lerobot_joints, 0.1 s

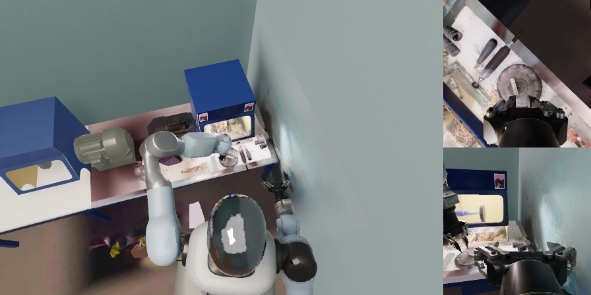R joints -97 77 33 129 10 -13 -3, 423 -210 190, 96 15 -24, 16 -99 2, 104. L joints -40 -74 102 -81 -34 25 36, 547 43 56, 21 -7 -98, -86 45 -22, 25. Camera -44 30 1357, 45 3 -89, 7 -100 0
{"right_j1.pos": -96.9, "right_j2.pos": 77.4, "right_j3.pos": 33.3, "right_j4.pos": 129.1, "right_j5.pos": 10.0, "right_j6.pos": -13.0, "right_j7.pos": -2.8, "right_grip.pos": 100, "left_j1.pos": -39.9, "left_j2.pos": -74.4, "left_j3.pos": 101.6, "left_j4.pos": -80.9, "left_j5.pos": -33.8, "left_j6.pos": 25.3, "left_j7.pos": 35.6, "left_grip.pos": 24}

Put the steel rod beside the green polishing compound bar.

{"right_j1.pos": -96.9, "right_j2.pos": 77.4, "right_j3.pos": 33.3, "right_j4.pos": 129.1, "right_j5.pos": 10.0, "right_j6.pos": -13.0, "right_j7.pos": -2.8, "right_grip.pos": 100, "left_j1.pos": -38.3, "left_j2.pos": -74.8, "left_j3.pos": 98.9, "left_j4.pos": -79.7, "left_j5.pos": -35.3, "left_j6.pos": 28.8, "left_j7.pos": 36.0, "left_grip.pos": 23}
